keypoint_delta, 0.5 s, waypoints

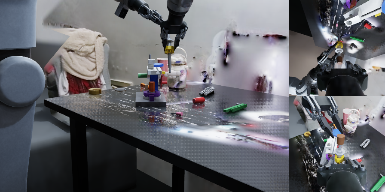R 90 81 1164, -9 76 64, 99 0 15, 33. L 72 1 1206, 59 50 -64, 61 25 75, 36. Camera 304, 0 22 98, 100 0 0

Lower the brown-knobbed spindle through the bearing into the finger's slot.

R500500500532500505468500495 L514511485504501503498499496
